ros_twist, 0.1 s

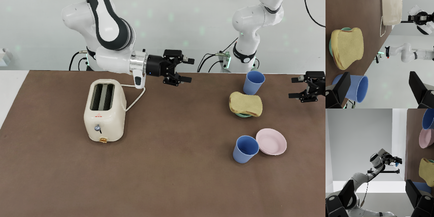R 445 57 289, 18 98 0, 0 0 -100, 87. L 425 448 183, -16 -94 -29, -6 -28 96, 87. Camera 1039 -49 884, -59 0 -81, -1 100 1

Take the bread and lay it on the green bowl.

right_twist: {linear: {x: 0.000, y: 0.000, z: 0.000}, angular: {x: 0.00, y: 0.00, z: 0.00}}
right_gripper: {position: 0.087}
left_twist: {linear: {x: 0.003, y: 0.006, z: 0.001}, angular: {x: 0.00, y: 0.00, z: 0.00}}
left_gripper: {position: 0.088}
